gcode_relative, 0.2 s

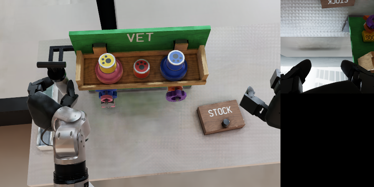R 297 -226 231, 79 0 -62, 1 100 0, 54, tips -14 50 130, -16 113 128, -47 42 59. L 399 216 150, 88 -31 -37, 33 95 -1, 32, tips 7 64 125, 8 104 132, 45 42 55. Camera 51 56 776, 43 -4 -90, -10 -100 0

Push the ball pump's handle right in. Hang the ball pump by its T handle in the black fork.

T1 G91 G1 X-0.3 Y0.4 Z-0.3 A0.0 B0.0 C0.0 S60.2
T2 G91 G1 X4.7 Y-0.5 Z-1.3 A0.0 B0.0 C0.0 S14.2
